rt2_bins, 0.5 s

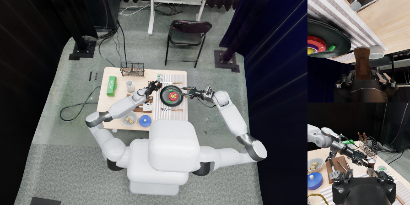R 493 -151 265, 35 80 -48, 91 -40 0, 39. L 638 -3 110, 71 -51 -48, 58 82 -1, 38. Camera -21 28 1351, 35 1 -94, 5 -100 1

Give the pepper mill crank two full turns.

0 128 128 128 128 128 128 139 131 132 108 128 129 128 255
